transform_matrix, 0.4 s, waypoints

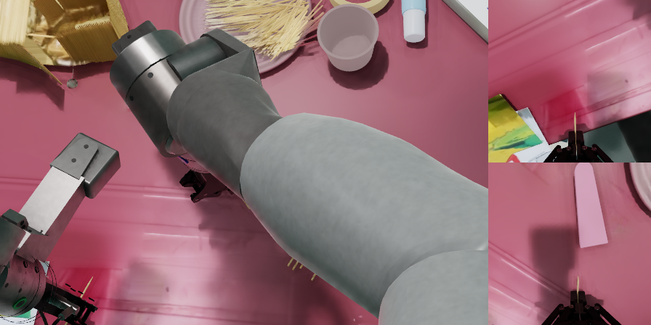R 399 -35 11, 0 0 -100, 57 -82 0, 1. L 259 121 35, 0 0 -100, -42 -91 0, 1. Camera 148 -203 862, 30 17 -94, 6 -98 -17
right matrix: 0.820 0.572 -0.003 0.399 0.572 -0.820 -0.005 -0.035 -0.005 0.002 -1.000 0.011; gripper: 0.001
left matrix: 0.906 -0.424 -0.002 0.259 -0.424 -0.906 0.000 0.121 -0.002 0.001 -1.000 0.035; gripper: 0.001

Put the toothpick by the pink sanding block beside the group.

right matrix: 0.821 0.571 -0.001 0.400 0.571 -0.821 -0.005 -0.036 -0.004 0.003 -1.000 0.034; gripper: 0.000
left matrix: 0.906 -0.424 -0.002 0.258 -0.424 -0.906 0.001 0.121 -0.002 0.000 -1.000 0.035; gripper: 0.000
